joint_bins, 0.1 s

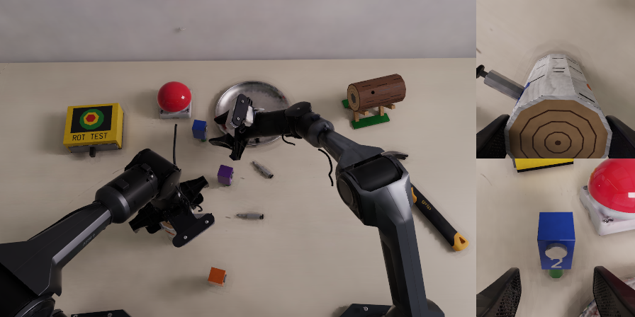R joints 14 141 -98 80 47 -114, 464 49 57, 18 84 -51, 98 -21 0, 54. L joints -37 95 -61 -1 62 111, 233 131 115, 1 0 -100, -55 83 0, 70. Camera 1 1 876, 43 0 -90, -2 -100 0

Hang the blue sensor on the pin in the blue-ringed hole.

129 129 126 128 128 129 138 128 128 128 128 128 128 127
